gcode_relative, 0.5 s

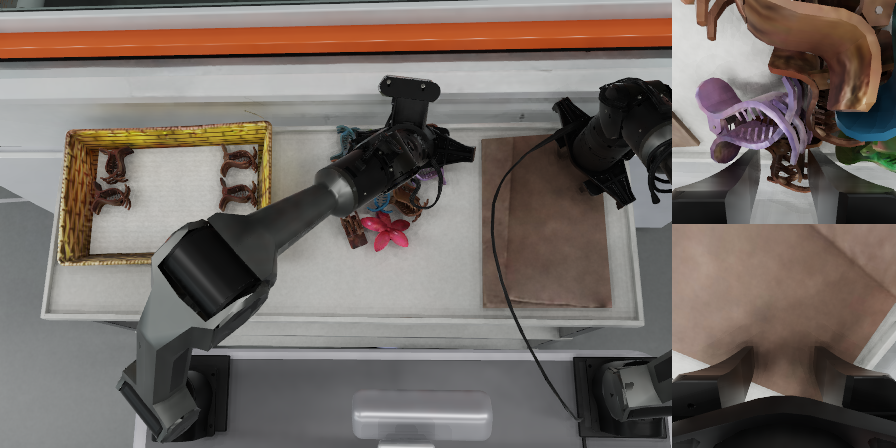R 310 -270 -60, 4 2 -100, 90 44 4, 51. L 360 -54 -48, 45 -26 -86, 26 95 -15, 34. Camera 3 0 846, 25 8 -96, -2 -100 -9

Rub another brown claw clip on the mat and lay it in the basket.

T1 G91 G1 X0.0 Y0.0 Z0.0 A-0.1 B0.1 C0.2 S49.8
T2 G91 G1 X-0.3 Y0.3 Z0.3 A0.4 B0.2 C-0.3 S0.0
